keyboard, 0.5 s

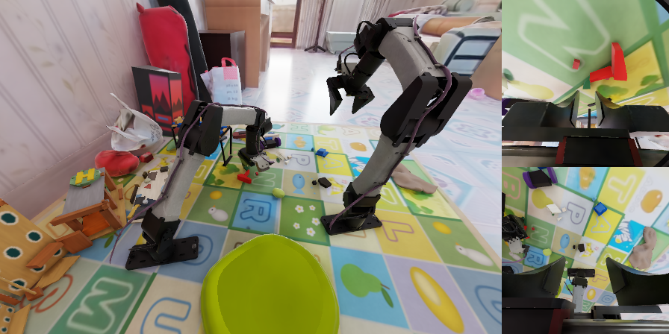R 340 255 648, -11 89 44, 98 3 19, 87. L -12 511 649, -1 100 -1, -84 -2 -55, 33. Camera 550, 0 63 78, 100 0 0

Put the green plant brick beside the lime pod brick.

L> f22 w1 e1
